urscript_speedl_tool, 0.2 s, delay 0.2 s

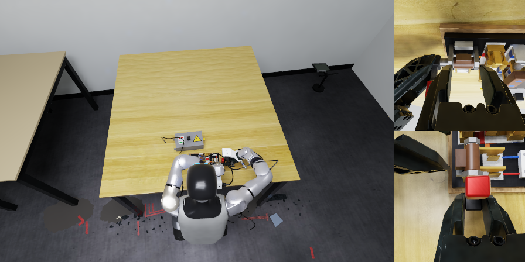R 141 1133 487, -65 76 -1, -2 0 100, 18. L 93 1108 457, 0 87 50, -100 0 1, 33. Camera 1181, -1 85 53, 100 1 0

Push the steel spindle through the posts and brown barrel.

speedl(in_tool([0.000, 0.000, 0.000, 0.00, 0.00, 0.00]), a=5) # right
rq_move(247) # right
speedl(in_tool([-0.186, 0.169, -0.003, -0.09, -0.15, -0.12]), a=5) # left
rq_move(152) # left
